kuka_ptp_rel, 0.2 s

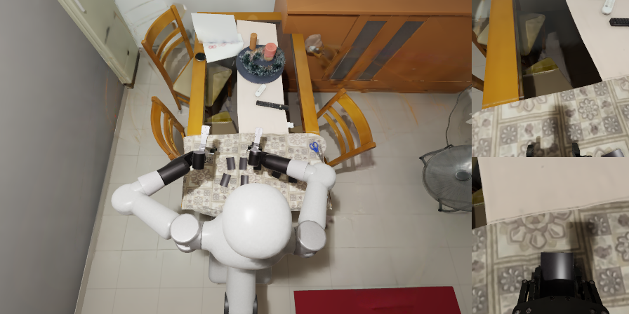R joints 75 19 -106 -81 131 -2 -65, 525 -59 21, 56 -9 -83, -16 -99 1, 49. L joints -72 60 92 -111 -115 24 49, 477 224 105, 58 -6 -81, -10 -100 0, 60. Camera 40 51 1278, 31 1 -95, 5 -100 1

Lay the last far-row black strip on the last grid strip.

R: PTP_REL {A1 0.61, A2 2.29, A3 1.14, A4 -8.22, A5 -0.72, A6 -2.25, A7 -4.82}
R: GRIP(42.1)
L: GRIP(60.1)
